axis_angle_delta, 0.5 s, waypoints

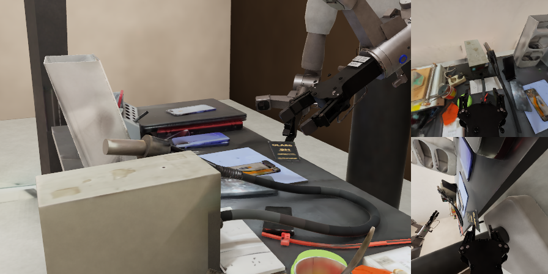R 79 -265 5, 64 64 -43, -30 -31 -90, 37. L 365 236 213, 81 -10 -57, -14 -99 -2, 70. Camera 709 778 384, -33 -90 -30, -94 34 0

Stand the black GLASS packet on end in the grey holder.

right position: 2.0 2.8 0.0; rotation: -0.47 -0.43 0.77 17.0
